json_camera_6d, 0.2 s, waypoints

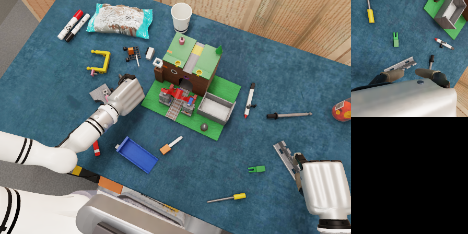R 298 129 569, -5 -8 100, -13 -99 -9, 20, tips -4 75 124, -2 120 131, -9 86 77, -27 86 72, -46 90 69. L -167 -90 778, -34 -34 88, 85 -51 13, 24, tips -2 72 134, 0 120 141, 10 86 85, 28 87 81, 46 93 78. Camera 767, 0 -30 -95
{"right": {"position": [0.298, 0.129, 0.569], "rotation": [-0.990, 0.137, -0.043, -0.133, -0.987, -0.088], "gripper": 0.020, "thumb": [-0.004, 0.075, 0.124], "index": [-0.002, 0.120, 0.131], "middle": [-0.009, 0.086, 0.077], "ring": [-0.027, 0.086, 0.072], "little": [-0.046, 0.090, 0.069]}, "left": {"position": [-0.167, -0.090, 0.778], "rotation": [-0.399, -0.791, -0.464, 0.853, -0.505, 0.127], "gripper": 0.024, "thumb": [-0.002, 0.072, 0.134], "index": [0.000, 0.120, 0.141], "middle": [0.010, 0.086, 0.085], "ring": [0.028, 0.087, 0.081], "little": [0.046, 0.093, 0.078]}}

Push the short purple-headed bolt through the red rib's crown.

{"right": {"position": [0.298, 0.129, 0.569], "rotation": [-0.990, 0.133, -0.038, -0.129, -0.988, -0.084], "gripper": 0.027, "thumb": [-0.004, 0.076, 0.124], "index": [-0.002, 0.119, 0.130], "middle": [-0.009, 0.086, 0.077], "ring": [-0.027, 0.086, 0.072], "little": [-0.046, 0.090, 0.069]}, "left": {"position": [-0.162, -0.092, 0.797], "rotation": [-0.344, -0.805, -0.483, 0.872, -0.464, 0.153], "gripper": 0.031, "thumb": [-0.002, 0.073, 0.134], "index": [0.000, 0.120, 0.141], "middle": [0.010, 0.086, 0.085], "ring": [0.028, 0.087, 0.081], "little": [0.046, 0.093, 0.078]}}
